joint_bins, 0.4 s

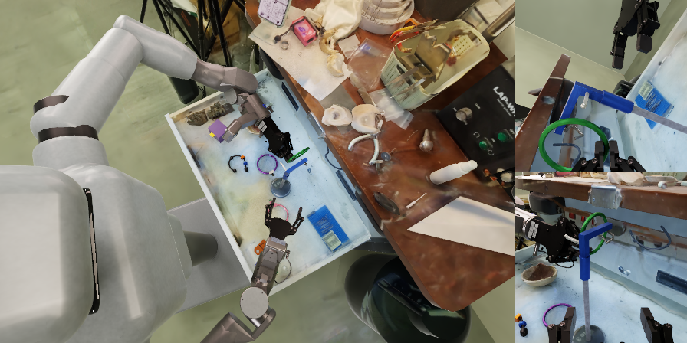R joints -23 24 -21 -115 6 4 21, 351 0 174, 63 75 -19, 77 -64 0, 70. L joints -47 58 87 -75 23 -56 23, 411 127 181, 24 -97 -9, -48 -4 -88, 6. Camera 244 -56 924, 8 23 -97, 94 -34 0

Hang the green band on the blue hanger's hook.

128 128 128 128 128 128 128 255 138 116 124 147 144 121 150 0
